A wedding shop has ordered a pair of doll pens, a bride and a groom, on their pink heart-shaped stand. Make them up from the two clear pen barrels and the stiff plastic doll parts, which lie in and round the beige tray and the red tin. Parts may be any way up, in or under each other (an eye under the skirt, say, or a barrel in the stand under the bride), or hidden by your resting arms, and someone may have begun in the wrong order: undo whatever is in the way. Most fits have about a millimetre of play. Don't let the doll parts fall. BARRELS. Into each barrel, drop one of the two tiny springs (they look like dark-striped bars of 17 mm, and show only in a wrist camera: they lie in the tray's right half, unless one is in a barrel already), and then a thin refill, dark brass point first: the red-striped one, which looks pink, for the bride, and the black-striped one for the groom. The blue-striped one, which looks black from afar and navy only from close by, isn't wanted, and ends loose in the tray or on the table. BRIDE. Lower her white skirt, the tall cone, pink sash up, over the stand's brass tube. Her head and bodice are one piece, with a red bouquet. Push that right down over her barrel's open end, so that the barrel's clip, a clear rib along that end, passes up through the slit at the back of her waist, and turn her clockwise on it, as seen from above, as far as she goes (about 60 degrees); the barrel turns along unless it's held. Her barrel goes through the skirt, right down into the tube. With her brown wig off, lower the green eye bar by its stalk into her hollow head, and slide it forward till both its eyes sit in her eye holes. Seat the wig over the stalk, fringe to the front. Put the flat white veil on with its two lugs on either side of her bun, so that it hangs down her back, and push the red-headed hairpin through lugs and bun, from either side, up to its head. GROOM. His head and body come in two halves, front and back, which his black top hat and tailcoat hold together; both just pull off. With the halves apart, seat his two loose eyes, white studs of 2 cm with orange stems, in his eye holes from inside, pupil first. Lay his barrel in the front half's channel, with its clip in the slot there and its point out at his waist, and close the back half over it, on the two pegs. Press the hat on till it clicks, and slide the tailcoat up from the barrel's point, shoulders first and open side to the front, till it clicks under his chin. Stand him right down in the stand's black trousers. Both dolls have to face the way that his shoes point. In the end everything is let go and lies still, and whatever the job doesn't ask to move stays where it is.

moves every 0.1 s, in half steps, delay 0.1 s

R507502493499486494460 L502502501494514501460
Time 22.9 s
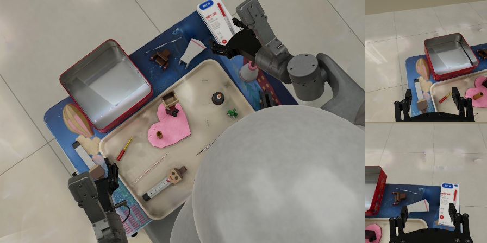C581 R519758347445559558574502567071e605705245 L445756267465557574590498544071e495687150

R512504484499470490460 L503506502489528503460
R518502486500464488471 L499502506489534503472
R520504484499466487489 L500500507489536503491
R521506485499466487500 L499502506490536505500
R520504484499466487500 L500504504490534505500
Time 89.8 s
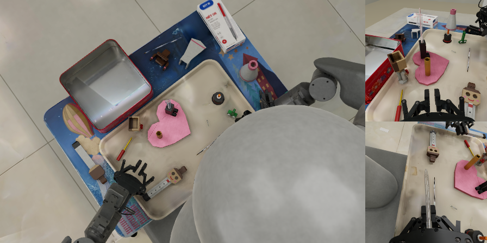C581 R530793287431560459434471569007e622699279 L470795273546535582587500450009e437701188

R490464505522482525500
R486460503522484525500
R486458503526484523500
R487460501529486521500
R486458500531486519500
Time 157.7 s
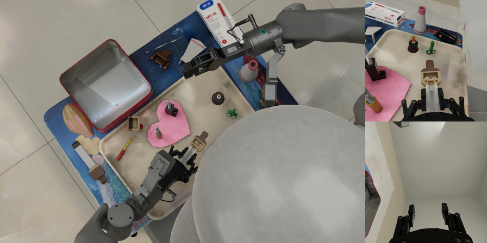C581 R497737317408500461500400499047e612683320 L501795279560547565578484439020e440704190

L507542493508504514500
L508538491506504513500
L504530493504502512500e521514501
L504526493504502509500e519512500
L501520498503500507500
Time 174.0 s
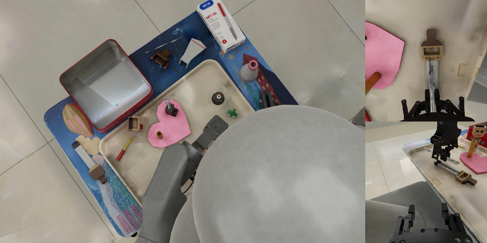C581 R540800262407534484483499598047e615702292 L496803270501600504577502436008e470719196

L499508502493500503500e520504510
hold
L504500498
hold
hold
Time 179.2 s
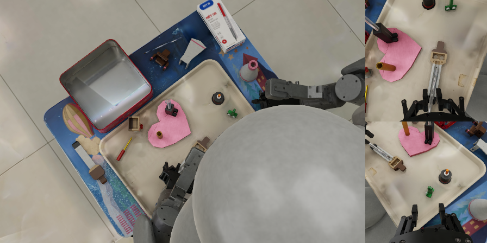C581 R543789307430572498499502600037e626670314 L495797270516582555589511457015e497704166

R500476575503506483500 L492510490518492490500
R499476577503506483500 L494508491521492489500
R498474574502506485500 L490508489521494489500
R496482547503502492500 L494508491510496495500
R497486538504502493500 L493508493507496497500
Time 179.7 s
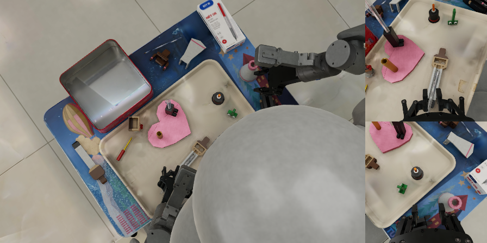C581 R544784324442581502505501600037e627663316 L495798268521568570593509463015e497702163

R502488539502504489500 L496502500511496493500
R498484544503504492500 L493506496510496495500
R497486536501502494500 L490504496509496496500
R498490529501502494500 L492502497507498497500
R498490525 L491504499504498498500
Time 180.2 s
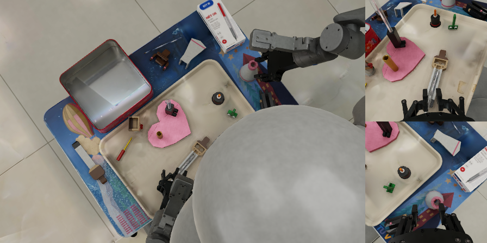C581 R544782332448585504507500600037e627661317 L495798268523561576594507466015e496702164

R499492521502502497500 L494502501504498498500
R501494517 L496502500504498498500
R499494513 L496502500
R500496507 L494504499514496492500
R500498507 L492504497528492485500
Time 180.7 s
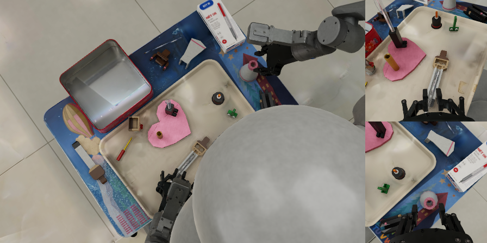C581 R544781335450586505508500600037e627660318 L494798268524556580595506468015e495703165

R500498507 L488512493529490483500
R501498506 L488510493529490483500
R500498504 L495508497516496489500
R501498503 L500510500
hold
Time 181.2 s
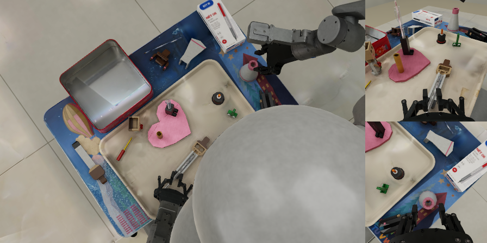C581 R544781335450586505508499600037e626661318 L493799266524534591597500475015e491708170

hold
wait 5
R494518501499500497500
R492532502
R488532500
R493526500
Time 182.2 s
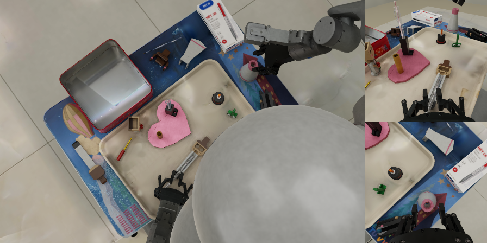C581 R543784336451587505509499600037e625664318 L493799267524534591597500474015e491709171

R495522497
R495520497
R496518495
R496518495
R498518496
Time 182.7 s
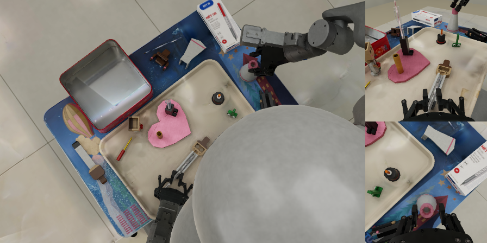C581 R542789337451587505509499600037e624668318 L493799267524534591597500474015e491709171

R498512496
R499510494
R499510494
R499506494500498500495
R500504496500498500495
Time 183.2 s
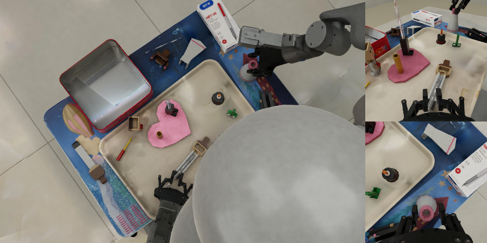C581 R541791337451587505509499600036e623670318 L493799267524534591597500474015e491709171

R500504496498500499490
R500504496498500499490
R499502494500500500490
R499502497500500500490
R501502498500500500490
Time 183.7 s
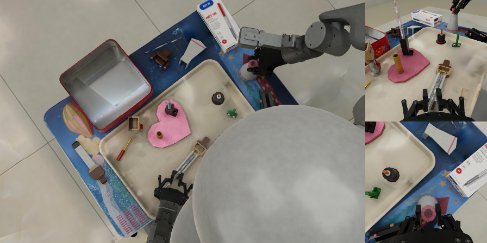C581 R541791337451587505509499600024e623670318 L493799267524534591597500474015e491709171

R501502498500500500495
R501502498500500500495
R501502498500500500495
R501502498498500499505
R501500498
R501474498
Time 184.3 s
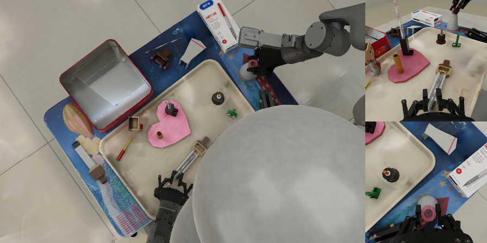C581 R541791337451587505509499600024e623670318 L493799267524534591597500474015e491709171

R502446497
R484428495502502501500
R469424490503504502500
R447426472503506502500
R435428461502510501500
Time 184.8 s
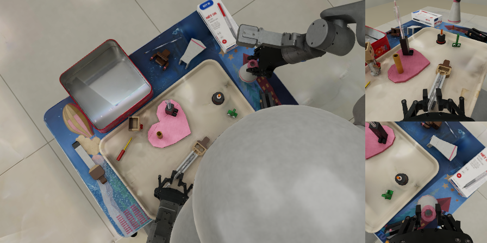C581 R538778332452588506511499599024e625663318 L493799267524534591597500474015e491709171

R428446457500508504500
R432464462501506503500
R439474462501506503500
R435480461500506504500
R437490461501508503500
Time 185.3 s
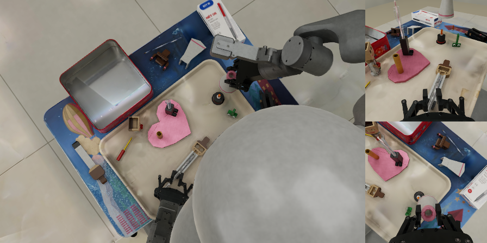C581 R523769322453588510519499598024e623669318 L493799267524534591597500474015e491709171

R437492458501506503500
R438494456499506502500e470572484
R437494458499508502500e465576476
R438494456498508503500
R438496456500506504500
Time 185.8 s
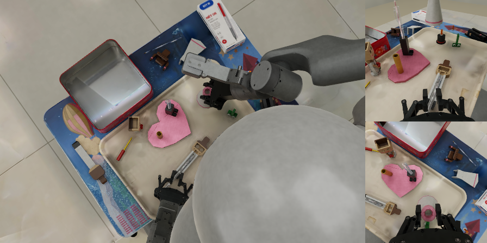C581 R508769311454587514526498597024e614686316 L493799267524534591597500474015e491709171

R438498459501506503500
R440498456499506502500
R439502457499508502500
R441506458499508502500
R447508460497506501500
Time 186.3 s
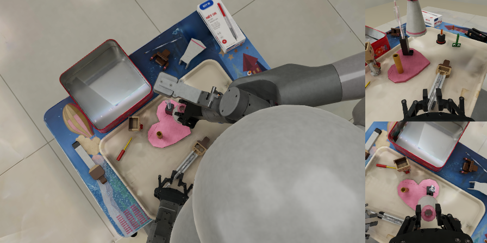C581 R493769301453587518532498595024e602701309 L493799267524534591597500474015e491709171

R467504474e472532469
R474506481499504502500e479524470
R474508486
R474508486
R479506489502504501500
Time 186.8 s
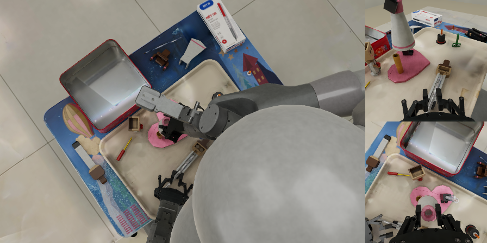C581 R485771294454587518535499594024e594710302 L493799267524534591597500474015e491709171

R481502493
R485502490
R487502494
R488502497499502502500
R488502497
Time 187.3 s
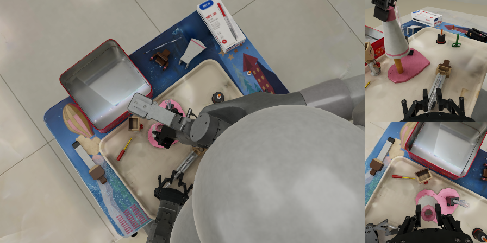C581 R481773291454587519536499593024e589712299 L493799267524534591597500474015e491709171

R488502497
R491500499
R495498504
R499496506
R499496506
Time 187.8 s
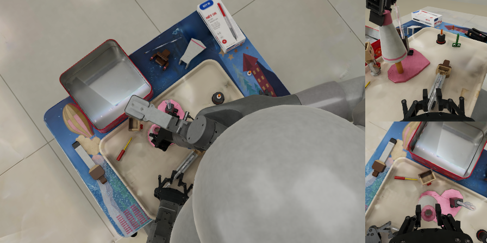C581 R479773290454587518537500593024e588713298 L493799267524534591597500474015e491709171

R500498504
R500498504
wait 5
R500508500499500497500
R503514499500500496500
R501526498
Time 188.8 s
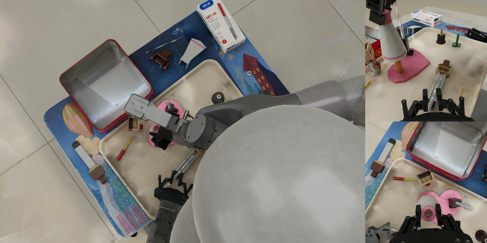C581 R479774291454587519537499593024e588713299 L493799267524534591597500474015e491709171

R499538497
R501542498
R499536497
R499526497
R499520497
